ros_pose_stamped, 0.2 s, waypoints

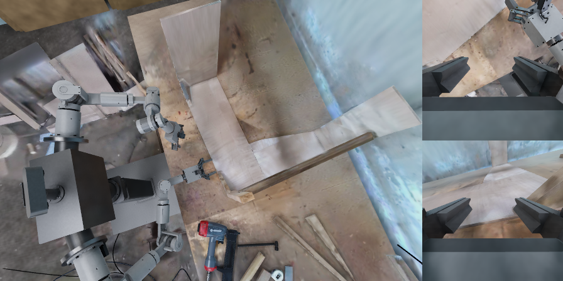R 573 -27 66, 94 8 -34, 2 -98 -20, 73. L 428 156 255, 9 -4 -99, -49 -87 -1, 73. Camera 514 -156 1404, 7 22 -97, 95 -30 0
right_pose: {position: {x: 0.5731, y: -0.0270, z: 0.0661}, orientation: {x: -0.816, y: 0.049, z: -0.570, w: 0.087}}
right_gripper: {position: 0.0725}
left_pose: {position: {x: 0.4283, y: 0.1563, z: 0.2548}, orientation: {x: 0.966, y: -0.253, z: 0.051, w: 0.009}}
left_gripper: {position: 0.0729}

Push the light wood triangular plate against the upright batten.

right_pose: {position: {x: 0.5575, y: -0.0286, z: 0.0802}, orientation: {x: -0.816, y: 0.052, z: -0.569, w: 0.091}}
right_gripper: {position: 0.0739}
left_pose: {position: {x: 0.4263, y: 0.1526, z: 0.2538}, orientation: {x: 0.965, y: -0.256, z: 0.051, w: 0.011}}
left_gripper: {position: 0.0742}
